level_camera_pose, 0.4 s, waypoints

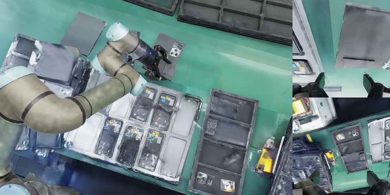R 249 961 -79, 27 88 38, -83 1 56, 88. L 88 1329 487, 66 72 -22, 31 1 95, 73. Camera 1383, 0 96 27, 100 0 0
R562740230527588538417501556088 L522832372566572478531501595073

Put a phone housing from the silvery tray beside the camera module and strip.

L521830355539591515464500593074
